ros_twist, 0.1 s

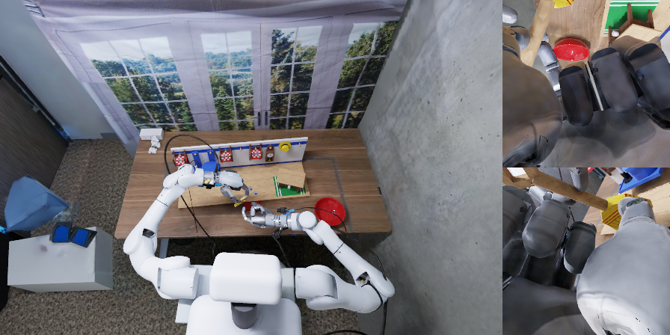R 392 0 224, 83 55 -6, 55 -84 -5, 36, tips -58 -135 243, -54 -179 244, -21 -128 155, -1 -126 152, 16 -134 143. L 407 30 255, -28 -25 -92, 64 -77 2, 11, tips -67 163 213, -68 182 213, -33 154 119, -11 157 116, 4 170 108. Camera -157 -15 1381, 55 0 -83, 1 -100 0

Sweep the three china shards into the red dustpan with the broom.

right_twist: {linear: {x: 0.000, y: 0.029, z: -0.006}, angular: {x: -0.18, y: -0.11, z: 0.10}}
right_gripper: {position: 0.038}
right_thumb: {thumb_x: 0.000, thumb_y: 0.000, thumb_z: 0.000}
right_index: {index_x: 0.000, index_y: 0.000, index_z: 0.000}
right_middle: {middle_x: 0.000, middle_y: 0.000, middle_z: 0.000}
right_ring: {ring_x: 0.000, ring_y: 0.000, ring_z: 0.000}
right_little: {little_x: 0.000, little_y: 0.000, little_z: 0.000}
left_twist: {linear: {x: 0.000, y: -0.002, z: 0.004}, angular: {x: 0.00, y: 0.00, z: 0.00}}
left_gripper: {position: 0.000}
left_thumb: {thumb_x: 0.000, thumb_y: 0.000, thumb_z: 0.000}
left_index: {index_x: 0.000, index_y: 0.000, index_z: 0.000}
left_middle: {middle_x: 0.000, middle_y: 0.000, middle_z: 0.000}
left_ring: {ring_x: 0.000, ring_y: 0.000, ring_z: 0.000}
left_little: {little_x: 0.000, little_y: 0.000, little_z: 0.000}
